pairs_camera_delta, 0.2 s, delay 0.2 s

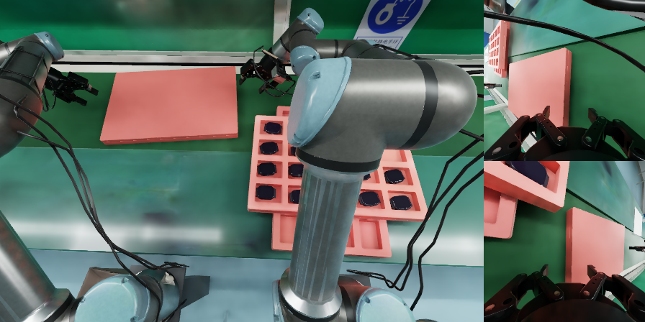R 30 -281 888, -55 37 75, -83 -20 -52, 88. L -579 -241 899, 59 32 74, -80 29 52, 87. Camera 754, -3 -43 -90

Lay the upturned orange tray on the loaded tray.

R: position x=-6 y=+3 z=+6 rotation rx=-0.4 ry=-0.1 rz=-0.1 | L: position x=+0 y=+0 z=+0
